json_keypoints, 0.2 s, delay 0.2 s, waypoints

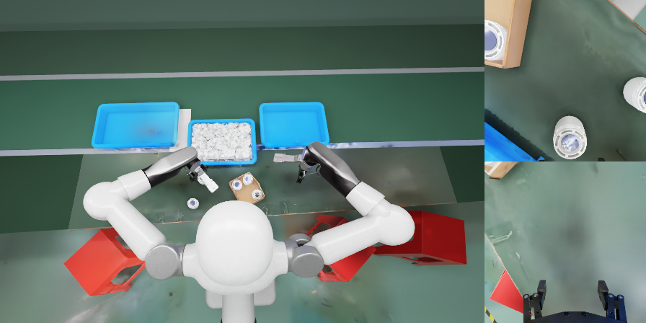R 360 -321 166, 1 -1 -100, 96 -28 1, 68. L 390 186 95, 1 -1 -100, -66 75 -1, 69. Camera 56 -20 1273, 32 -2 -95, -3 -100 1
{"right": {"points": [359.1, -319.0, 285.6, 317.4, -308.4, 165.2, 402.2, -332.9, 166.1]}, "left": {"points": [389.3, 186.8, 215.0, 360.4, 219.6, 94.7, 419.5, 152.5, 95.4]}}

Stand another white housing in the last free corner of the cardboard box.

{"right": {"points": [357.7, -319.4, 283.2, 314.6, -307.0, 163.3, 400.2, -331.9, 163.1]}, "left": {"points": [387.6, 186.0, 208.3, 358.2, 219.4, 88.3, 417.2, 152.3, 88.4]}}
